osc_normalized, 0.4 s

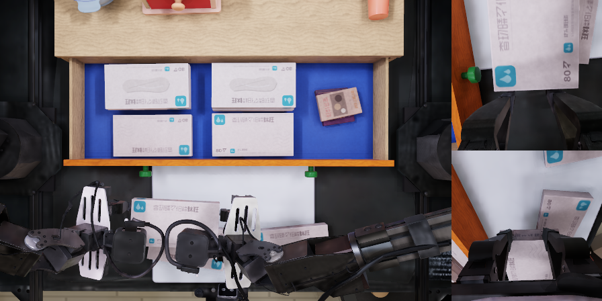R -147 8 110, 3 34 -94, -100 9 0, 34. L -134 196 107, 0 -33 -94, -100 5 -2, 34. Camera 1 -3 755, -1 1 -100, 0 -100 -1

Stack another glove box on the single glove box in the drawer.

[0.286, 0.098, 0.105, 0.005, 0.002, 0.030, -0.15, 0.263, 0.100, 0.112, -0.007, 0.003, 0.044, -0.14]
